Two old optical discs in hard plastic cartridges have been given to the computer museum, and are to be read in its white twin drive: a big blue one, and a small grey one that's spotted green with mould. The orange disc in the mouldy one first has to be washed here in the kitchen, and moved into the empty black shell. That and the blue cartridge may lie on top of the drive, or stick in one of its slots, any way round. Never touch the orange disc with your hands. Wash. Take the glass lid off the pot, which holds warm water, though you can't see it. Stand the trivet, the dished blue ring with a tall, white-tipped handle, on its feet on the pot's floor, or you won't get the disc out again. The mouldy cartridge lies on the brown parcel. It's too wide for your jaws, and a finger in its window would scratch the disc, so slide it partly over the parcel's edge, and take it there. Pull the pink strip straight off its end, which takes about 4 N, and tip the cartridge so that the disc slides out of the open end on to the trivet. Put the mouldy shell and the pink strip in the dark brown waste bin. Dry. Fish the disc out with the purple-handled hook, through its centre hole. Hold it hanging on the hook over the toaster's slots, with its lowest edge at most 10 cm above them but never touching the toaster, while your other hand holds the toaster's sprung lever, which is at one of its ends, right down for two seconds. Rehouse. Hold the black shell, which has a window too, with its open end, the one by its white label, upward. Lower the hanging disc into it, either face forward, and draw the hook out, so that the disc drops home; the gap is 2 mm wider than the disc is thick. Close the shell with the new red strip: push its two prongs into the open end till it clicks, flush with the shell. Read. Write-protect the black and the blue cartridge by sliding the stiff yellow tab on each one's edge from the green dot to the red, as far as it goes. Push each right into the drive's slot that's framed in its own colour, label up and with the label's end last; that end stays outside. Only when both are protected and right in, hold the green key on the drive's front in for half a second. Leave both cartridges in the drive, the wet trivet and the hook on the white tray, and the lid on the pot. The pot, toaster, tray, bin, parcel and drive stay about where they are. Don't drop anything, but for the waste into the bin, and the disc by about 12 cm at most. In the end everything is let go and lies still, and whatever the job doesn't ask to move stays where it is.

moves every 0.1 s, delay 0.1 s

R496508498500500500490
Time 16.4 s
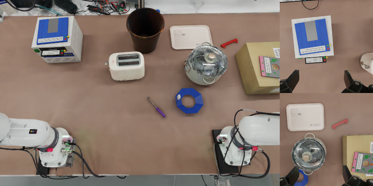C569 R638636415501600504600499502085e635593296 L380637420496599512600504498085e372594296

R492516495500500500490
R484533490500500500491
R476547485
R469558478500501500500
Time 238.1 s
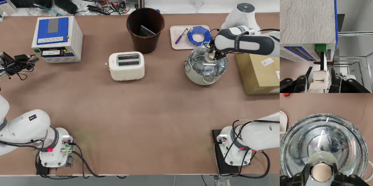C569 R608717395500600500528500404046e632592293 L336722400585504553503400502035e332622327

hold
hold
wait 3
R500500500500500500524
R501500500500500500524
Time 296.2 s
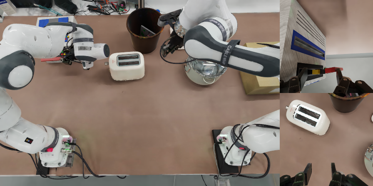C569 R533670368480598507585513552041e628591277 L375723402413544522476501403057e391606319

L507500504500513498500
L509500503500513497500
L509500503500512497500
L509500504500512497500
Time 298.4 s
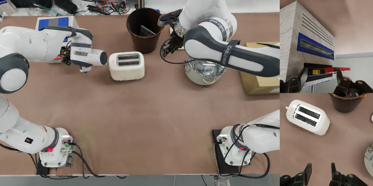C569 R533670368480598507585513552041e628591277 L376723405418544536461501408058e389603315

L503496500500503499500
L503496500500503499500
L503496500500503499500
L503496500500503499500
L502496500500503499500
L500495500500503499500
L499495501500503499500
L498495501500503499500
L498495501500503499500
L498495501500503499500
L498495501500503499500
L498495501500503499500
L498495501500503499500
L498495501500503499500
L498495501500503499500
L498495501500503499500
L501496497500502499500
L503497493500500500500
L511493490
L518490487
L525486482
L531483477
L533475476500498496500
L532469476500495493500
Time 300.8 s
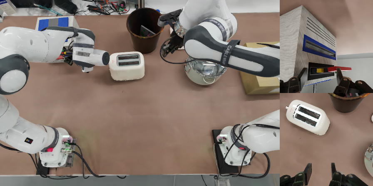C569 R533670368480598507585513552041e628591277 L382722404419545538459502409058e390603314

L531460486501492486500
L530452495501490480500
L530448508500488473527
L530448518499487468527
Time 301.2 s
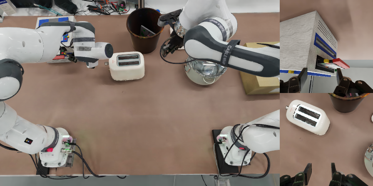C569 R533670368480598507585513552041e628591277 L391713405423555534467511406058e388600309

L521457531496486465527
L514466540494485464515
L503482550490485464500
L497495557488486464500
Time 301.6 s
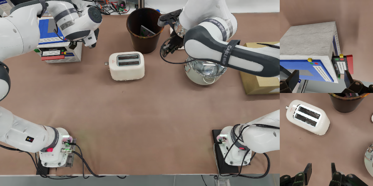C569 R533670368480598507585513552041e628591277 L396699417443579524486519403085e383598306

L493508561487488464500
L492517563487491464500
L495523559488493466500
L498525554489495468500
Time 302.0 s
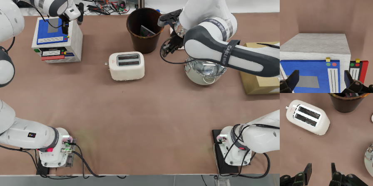C569 R533670368480598507585513552041e628591277 L387697435472596509506511401085e378602316

L507528539492498475500
L515529525493500481500
L525525508494501487500
L531519499495502491500
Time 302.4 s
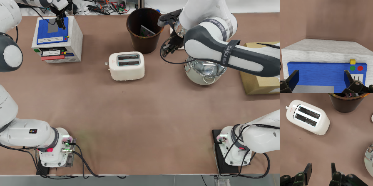C569 R533670368480598507585513552041e628591277 L380707449493600503513504401085e374611330

L531508494496503493500
L529501492497503494500
L526497492498502494500
L524496492498502494500
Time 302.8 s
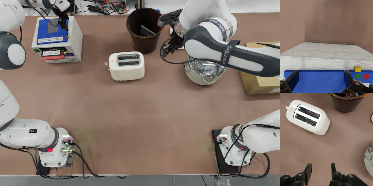C569 R533670368480598507585513552041e628591277 L381711450495600502512502401085e374614334

L524496491498502494500
L524497491497502494500
L519497491498502496500
L512497492498502498500
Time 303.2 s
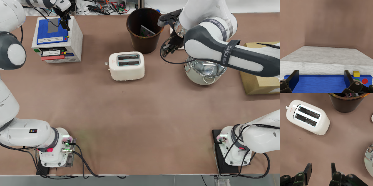C569 R533670368480598507585513552041e628591277 L385711450498600502512502401085e374614333

L505497493
L501497494
L499498496
L499499497
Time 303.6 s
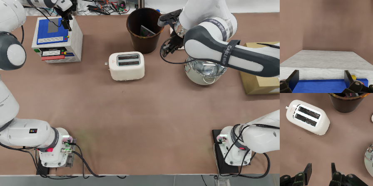C569 R533670368480598507585513552041e628591277 L388710449500600500510500401085e374614333

L499500498
L499501499
L499502499
L499501499
L499501499
L499501499
L499501499
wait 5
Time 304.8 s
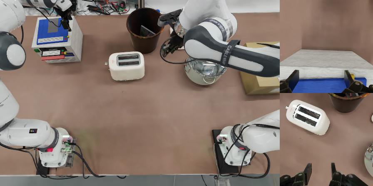C569 R533670368481598507585513552041e628591277 L387710448500600500510500401085e374614333

hold
L499506501500499500500
L497513501
L496518502500498500500
L497521504
L499521506
L501520507
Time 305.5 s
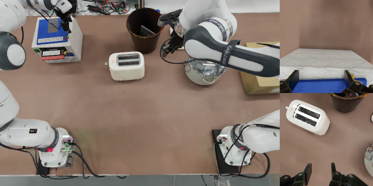C569 R533670368481598507585513552041e628591277 L386713447499600499511499401085e374614333

L501519508
L501517508
L501513508
L501510508
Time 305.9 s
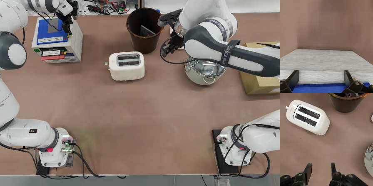C569 R533670368481598507585513552041e628591277 L386717446499600498511498401085e374615334

L498507508
L494506507
L489506505
L485506504
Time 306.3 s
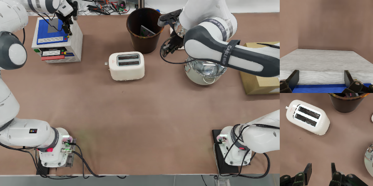C569 R533670368481598507585513552041e628591277 L385718447499600499511499401085e374615334

L480506501501500499500
L476506499500502499500
L472506497500503499500
L500500500500500500500
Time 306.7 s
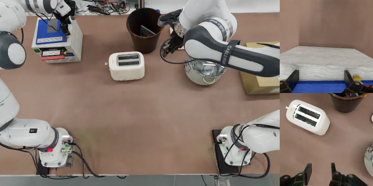C569 R533670368481598507585513552041e628591277 L382718448499600499512500401085e373615334

L500500500
L503500500
L503500500
L502500500
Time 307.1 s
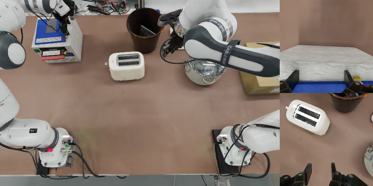C569 R533670368481598507585513552041e628591277 L381718447499600499511499401085e373615334

hold
L496500499
L489500497500501500500
L482499496
L476499494500502500500
L471499493500503500500
L469499493500504500500
L469499493500504500500
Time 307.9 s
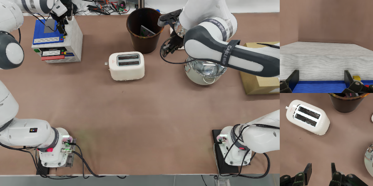C569 R533670368481598507585513552041e628591277 L377718447499600499511499401085e371614333

L470500494501504500500
L474499495501504500500
L476500495501504500500
L483499496500503500500
